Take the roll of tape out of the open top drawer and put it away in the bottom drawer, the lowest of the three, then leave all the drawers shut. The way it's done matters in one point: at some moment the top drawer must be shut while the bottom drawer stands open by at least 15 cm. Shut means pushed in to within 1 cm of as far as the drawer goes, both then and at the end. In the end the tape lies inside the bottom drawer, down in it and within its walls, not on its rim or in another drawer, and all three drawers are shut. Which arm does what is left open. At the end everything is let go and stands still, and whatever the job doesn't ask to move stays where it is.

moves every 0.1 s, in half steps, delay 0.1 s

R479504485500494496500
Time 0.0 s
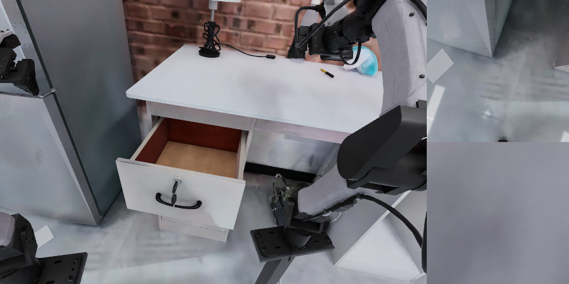C537 R566539400487557581598495519094 L392565366491588546598501517094

R456508471498488492500
R424516442495478486494
R409516419497472482494
R406522403497470480493
R412528401495472480500
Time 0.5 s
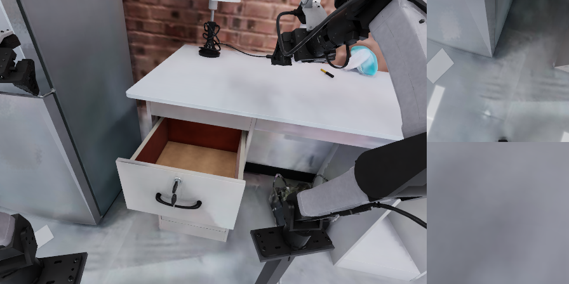C537 R550542392475560576591489539088 L392565366491588546598501517094

R420540409495474478494
R427548418495476476495
R433556424495480476493
R434554428499484476495
R432558434501486478500
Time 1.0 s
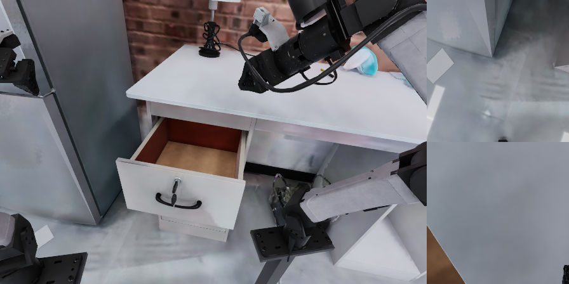C537 R526550370459568561569479570078 L392565366491588546598501517094

R428562440503488478500
R429568450503492478500
R429566454503492480500
R448550467505498488500
R461532480506500496500
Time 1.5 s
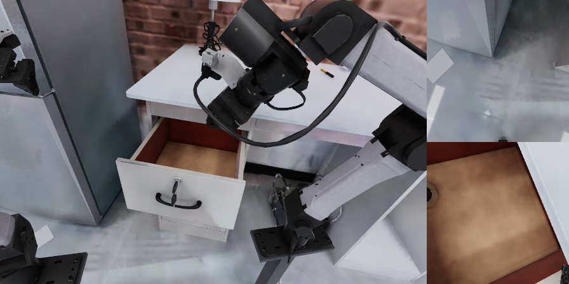C537 R509565354461577551548469582077 L392565366491588546598501517094

R480506497506506506500
R488494507506508508500
R492492508506508506500
R494494508504508504500
R496494508504506504500
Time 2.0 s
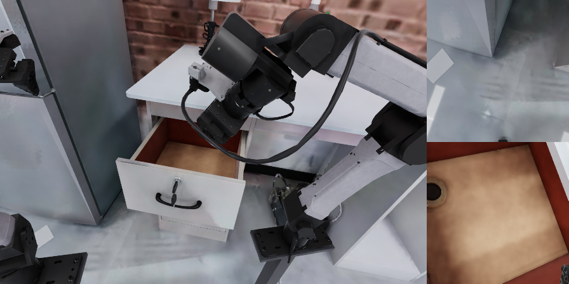C537 R506568352462577551546468583077 L392565366491588546598501517094

R496494508504506504500
R496494506504506504500
R498496504
hold
hold
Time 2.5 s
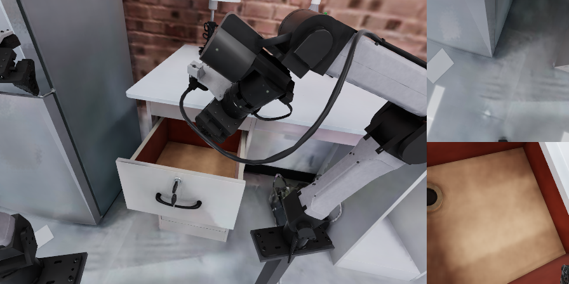C537 R505567353462575554549467581077 L392565366491588546598501517094

hold
hold
hold
R483512515504492502500
R464522530508484504500
R444548533514474507500
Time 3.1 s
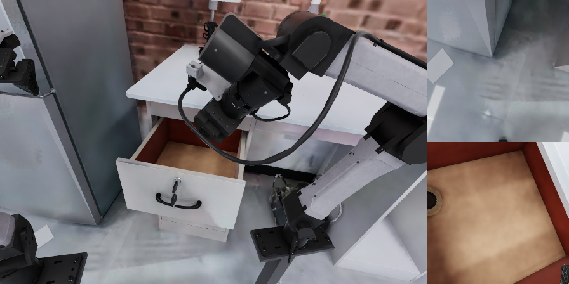C537 R504569354462574555549466580077 L392565366491588546598501517094

R430558528517464513500
R425570523513460515495
R423572527509462517495
R428570540505468520500
R435570548503474522500
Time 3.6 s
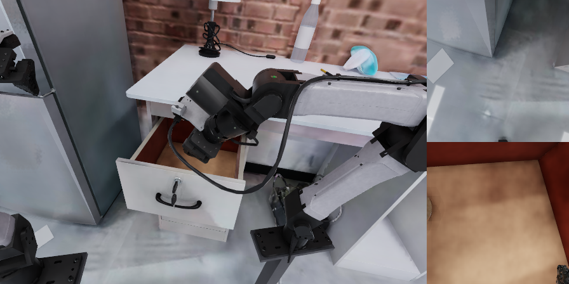C537 R496589361457572554537460584072 L392565366491588546598501517094

R437570558504482528500
R440576562504488532500
R439570546500488540500
R436556530499486548500
R429530492491470549500
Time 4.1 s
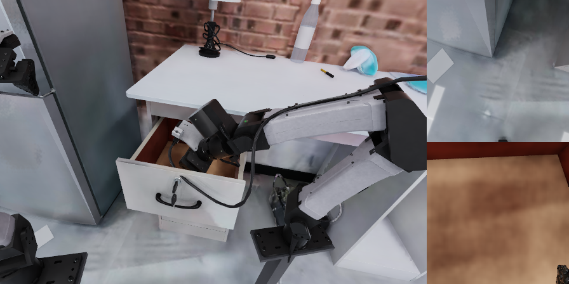C537 R492612372451569553539464585072 L392565366491588546598501517094

R428516462483454545500
R428502442476440535500
R436502430473430524500
R445508425473426514500
R453508425472424506500
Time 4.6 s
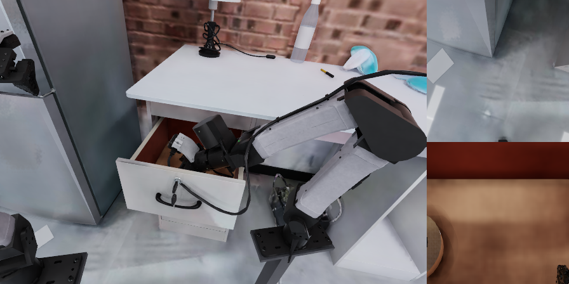C537 R483622367431566529523482596072 L392565366491588546598501517094

R456498437476432505500
R461488448480442507500
R476486461486458507500
R488488471490472505500
R493486482492480504500
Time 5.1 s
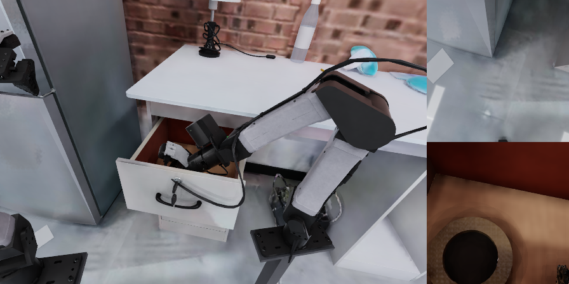C537 R477625358427568501495493600072 L392565366491588546598501517094

R495486488494486504500
R494486492494488504500
R494486494494490504500
R494486498496492504500
R494488502496494504500
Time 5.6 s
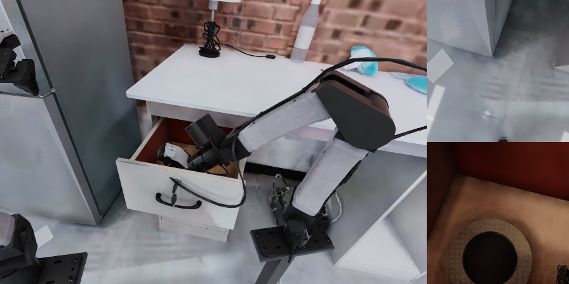C537 R477625356427568496490495599072 L392565366491588546598501517094

R494488506
R494488508
R495488510
R495490514
R495490516
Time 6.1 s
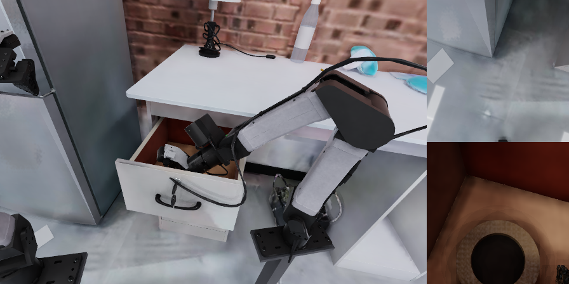C537 R477624354427568491485497599072 L392565366491588546598501517094

R495490516
R495490518502506504500
R495490518502506504500
R495490518502506504500
R513494515502500502500
R531496510502494502500
R539498508506490500500
R545502509510492495500
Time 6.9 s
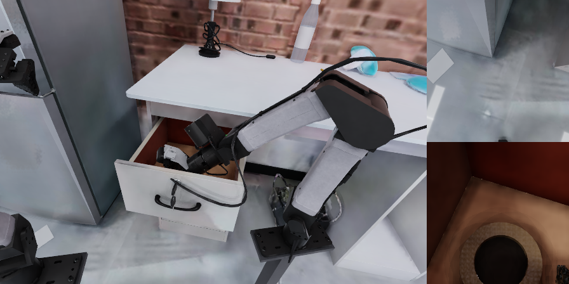C537 R477624353427567489482497598072 L392565366491588546598501517094

R521516519506494494500
R496526526502496494500
R484530529498500494500
R474536532496502492500
R468540534494504492500
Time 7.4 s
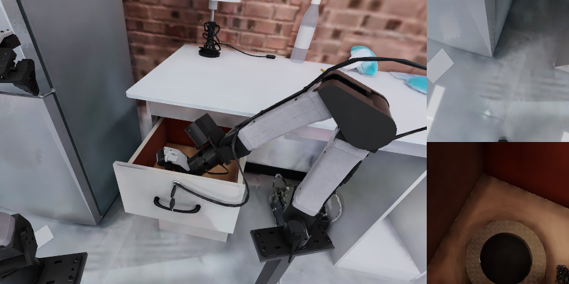C537 R478624351427567485473493596072 L392565366491588546598501517094

R460544534494504492500
R460546534492504492500
R460546534492504492500
R460546536492504492500
R460546534492504492500
R460546536492504492500
R460544536492504492500
R460544536492504492500
R460544534492504492500
R460544536492504492500
R460544536492504492500
R460544536492504492500
R460544536492504492500
R460544536492504492500
R500500500500500500500
hold
R502500500
R502502498
R502502496
R502502496
R504502494
R504502492
R511496491
R512500493498510500500
R512502495494518498500
R506512498492524496500
R500522502494526496500
R492528504498518496500
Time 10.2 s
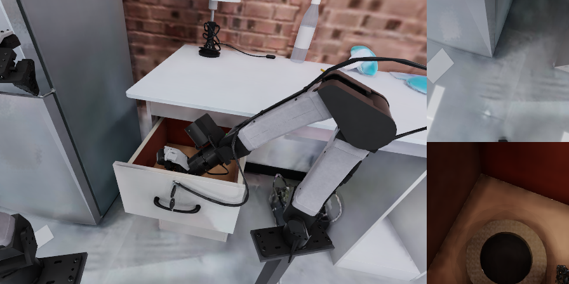C537 R478624351428567486478497597072 L392565366491588546598501517094

R484536503504508496500
R486540497506500494500
R486532493506494496500
R489516485508492500500
R493508478508492502500
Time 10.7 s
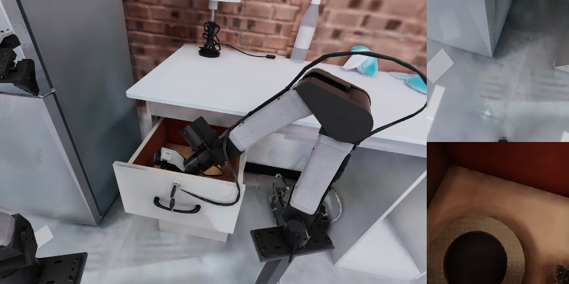C537 R475629355429570487482500598072 L392565366491588546598501517094

R495502476508494502500
R494502474508494502500
R494502474506494502500
R495502476506494502500
R495502476506494502500
R497504480506496502500
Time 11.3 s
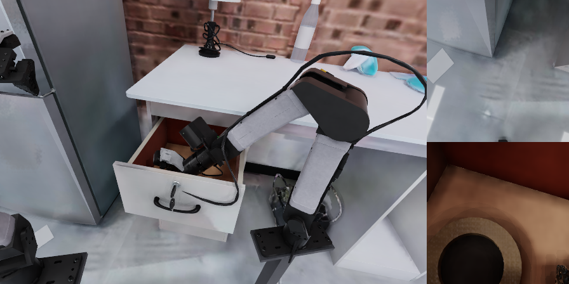C537 R475629355429570487482499598072 L392565366491588546598501517094

R505508482
R511512487
R516514493500500494500
R516512493
R512508493
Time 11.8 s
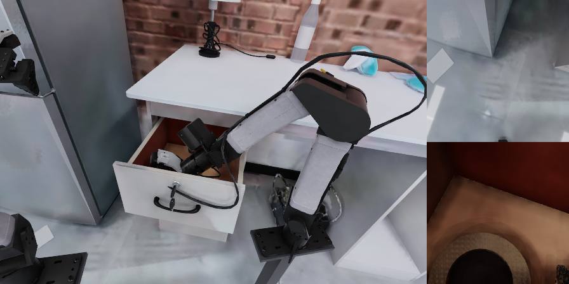C537 R473629353428568488480495598072 L392565366491588546598501517094

R510504493
R506500496
R504500496
R504502496
R504504496
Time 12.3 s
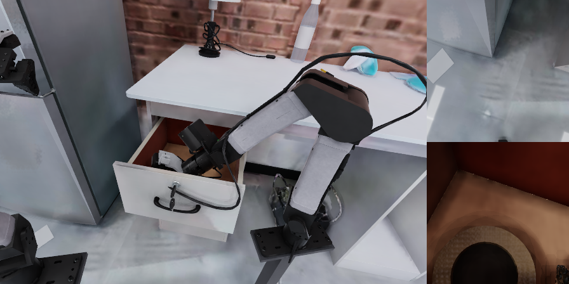C537 R474629353428569488480495598072 L392565366491588546598501517094

R504502498
hold
hold
hold
hold
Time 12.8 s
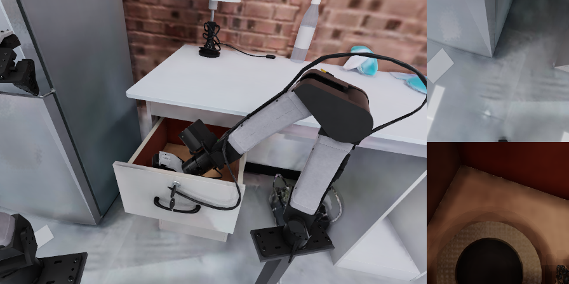C537 R475630352429570488479496598072 L392565366491588546598501517094

R494498502 L518508493500506506495
R488498503 L533514484501514512495
R490498503500500500464 L560526470503526522486
R490498503500500500464 L576522459510534529488
R490498505500502500483 L585526451516542537480
R488496505500502502486 L583532451518544541486
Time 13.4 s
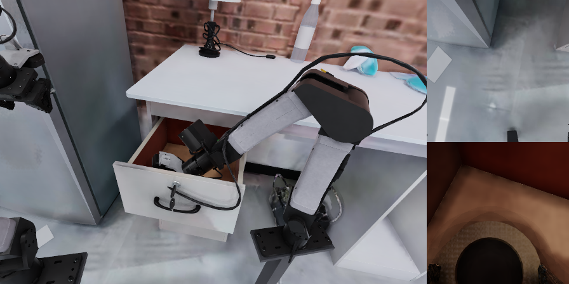C537 R475630352429570488479496598051 L404572361492589545600509500076

R490492509500514502486 L577544453521546543479
R491486515502526502486 L570548458523544543486
R498476530504546500490 L560552462524544541479
R505468544508560500490 L552552465528542538486
R520448559514568495490 L546556467530542534479
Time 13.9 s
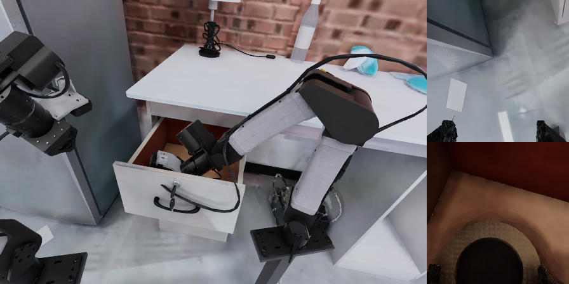C537 R474628353430571496489495599051 L426586348493584554584534458042

R532438568517572491490 L544556467530542532486
R552422561517564485490 L542558469532540528480
R561400554517554483490 L542558469532540526487
R570388532513540485490 L544560473533540524481
R581394513505530486490 L549560477535542522488
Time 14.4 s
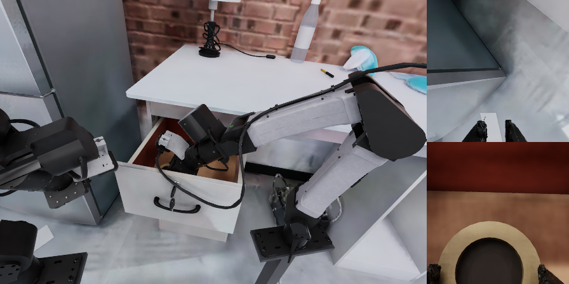C537 R480613361437573526520483596051 L440602336501576565549556434008

R591410489497524486490 L559560484539542522500
R597420476489522487490 L569558488539542522500
R598424466485526491490 L584552499543542519500
R598424464482530497490 L595546506545542517500
R598428462482532501490 L593532516543538513500
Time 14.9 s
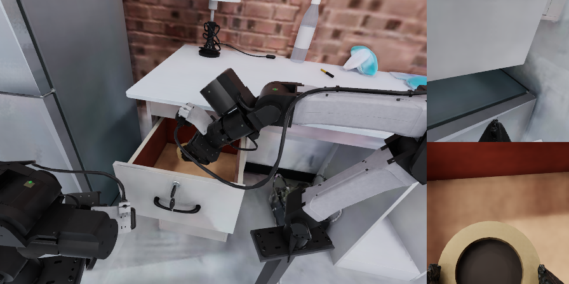C537 R495592357442575532531484594051 L452620329510565575510575434000

R600432466480536503490 L591518519541534510500
R585448475484534501490 L575500520534526502500
R569462486486532501490 L557494517528520502500
R544482497490524499490 L535488514520512501500
R526494506494520498490 L517486511516506501500
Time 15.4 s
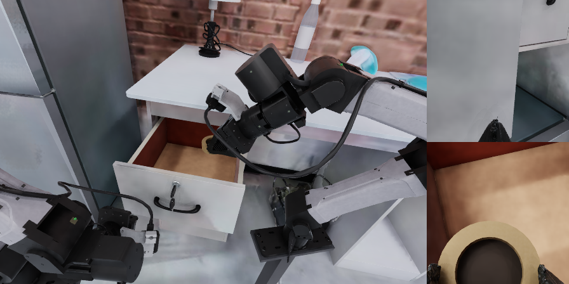C537 R509580349443576532543494590051 L466627330519554582492584447000

R513494509498514500490 L505486510514504501500
R505488510500512502490 L497488510512502501500
R501486510502510504490 L495490510510500503500
R499484510502508504490 L494490508510500501500
R499486510502506504490 L494490508508498502500
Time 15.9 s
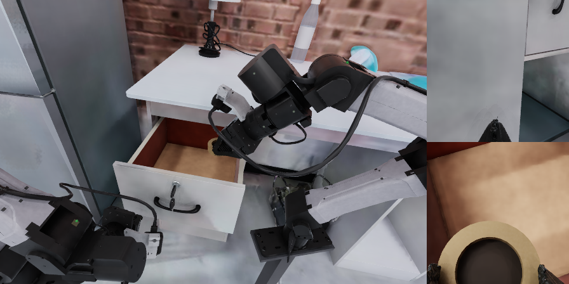C537 R512580349447578533547495588051 L468626330522551583491586450000

R498492508 L496492506
R498498506 L496496504
hold
hold
hold
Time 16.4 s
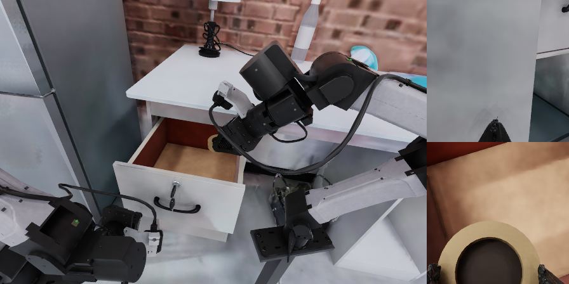C537 R512579350446577534549495587051 L467625331521548585491588453000

hold
L499500510
L501500520
L506500538
L517500549498504496500
L528500566496508494500
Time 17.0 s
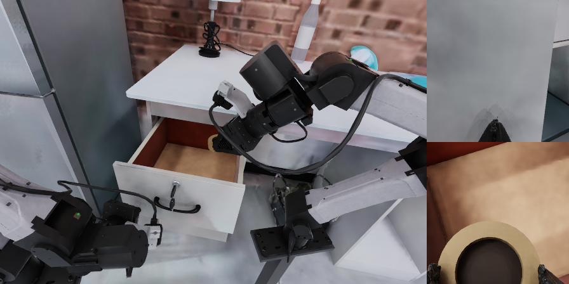C537 R512579350446577535549495587051 L465625336517548586490588454000

L539498580498510492500
L548492599500512492500
L559490613501516490500
L564488626501516490500
L574478632503520486500
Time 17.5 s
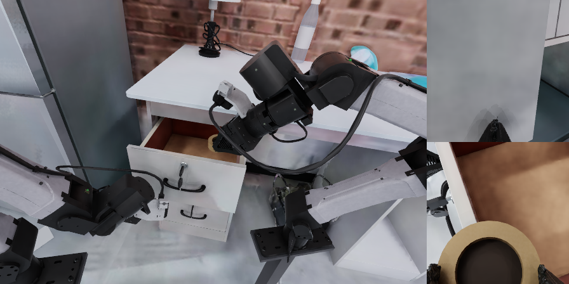C537 R512579350446577535549495587051 L464628353511551585490586450000

L589462641507522480500
L593454647511522475500
L590454635513522475500
L588452623513522475500
L580452597515520477500
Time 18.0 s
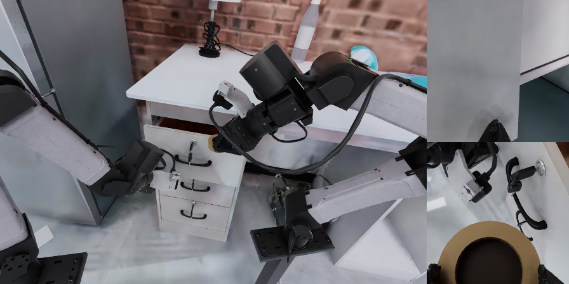C537 R512579350446577535549495587051 L467631379508555583486583446000

L575454582515518477500
L568456566515518477500
L562458558513516477500
L555458547513514477500
L552458537513512479500
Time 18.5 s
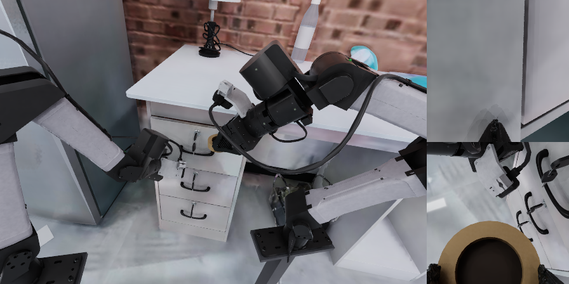C537 R512579350446577535549495587051 L471631390511555583485583447000

L552458531513512479500
L550460529513512479500
L550460529513512479500
L550460529513510479500
L544462525513508481500
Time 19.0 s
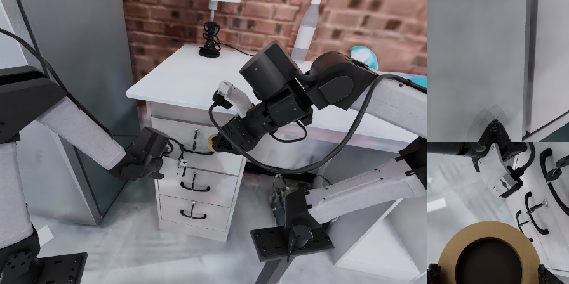C537 R512579350446577535549495587051 L472630391514555583486584447000

L533466520511506483500
L521474513509504487500
L521474513509504487500
L521474513509504487500
L521474513509504487500
L521474513509504487500
L521474513509504487500
L521474513509504487500
L521474513509504487500
L521474513509504487500
L521474513509504487500
L524490495507502490514
L529504476506500492508
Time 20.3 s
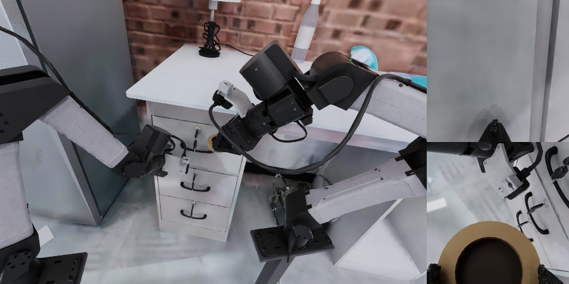C537 R512579350446577535549495587051 L474629392517553583487584448001

L535538454500494496509
L536566436496486500500
L519612421487478511509
L501630420485474517507
L496630430487470517510
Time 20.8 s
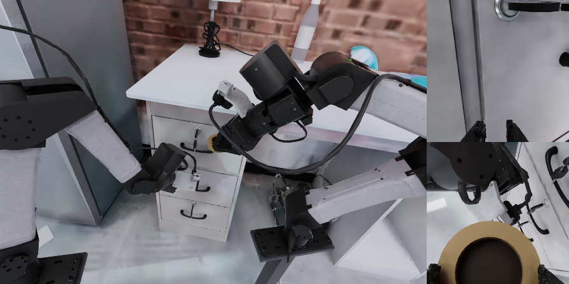C537 R512579350446577535549495587051 L483637384518555581486583446014

L498626438489470517507
L511624449491472517511
L517626455491474519508
L530622468493476520510
L539616478493478522506
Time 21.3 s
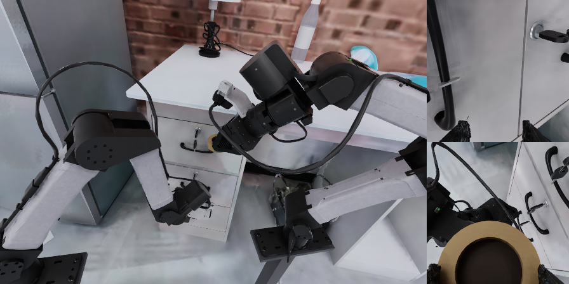C537 R512579350446577535549495587051 L495665374506563577487577438032

L541612489493478522500
L536612496494480526500
L504618502492480531500
L474624502490480533500
L444608495490482535500
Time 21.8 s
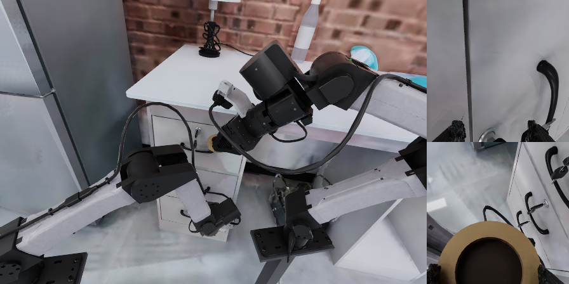C537 R512579350446577535549495587051 L514683378500565576492576436037

L431588492492484533500
L429552490494488528500
L437528492497490524500
L445516489499492522500
L451514487499494520500
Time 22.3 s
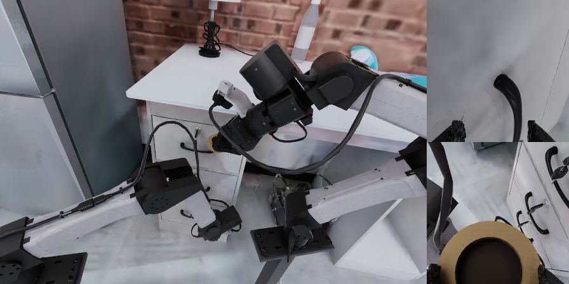C537 R512579350446577535549495587051 L513697379492568573491572432037

L451514487499494520500
L449516485499494520500
L453516485499494518500
L459516486499496516500
L469514488497498512500
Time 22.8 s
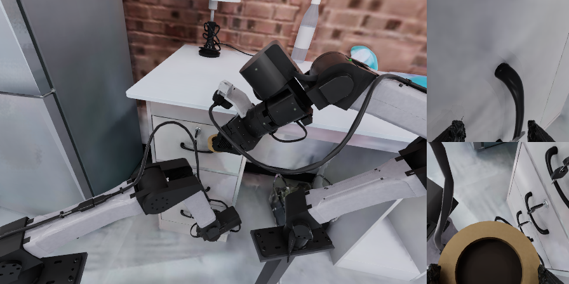C537 R512579350446577535549495587051 L510697379488567574490573432037

L479510489496500508500
L490506493
L498502496
hold
hold
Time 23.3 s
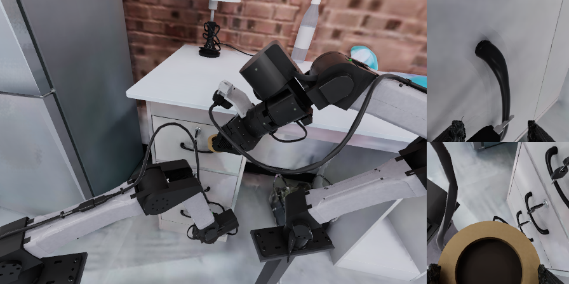C537 R512579350446577535549495587051 L507699378484567573487571431037

hold
L502512508
L501524518
L502536526
L506538536
L514526537504502494500
L524516537504504492500
L530510530503504490500
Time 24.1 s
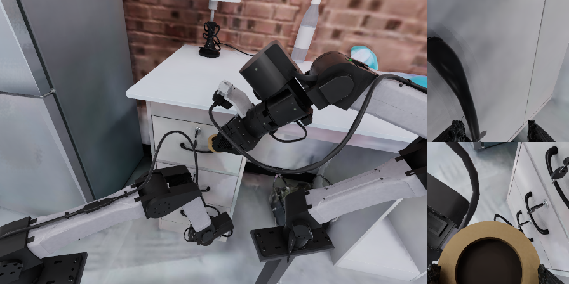C537 R512579350446577535549495587051 L502707380480567571485570430037

L532510530503504490500
L532510530501504488500
L532510528501504484500
L532508530499502482500
L532508530499502482500
